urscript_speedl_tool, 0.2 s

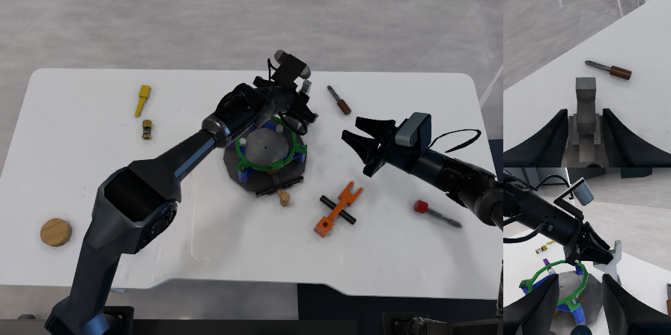R 188 650 359, -76 21 61, 64 19 74, 37. L 92 722 484, 47 69 55, 77 -1 -64, 30. Camera 852, -1 92 40, 100 1 0

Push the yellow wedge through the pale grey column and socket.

speedl(in_tool([0.006, -0.002, 0.069, 0.01, 0.01, -0.01]), a=5) # right
rq_move(164) # right
speedl(in_tool([-0.017, -0.069, -0.119, 0.07, -0.11, -0.04]), a=5) # left
rq_move(175) # left
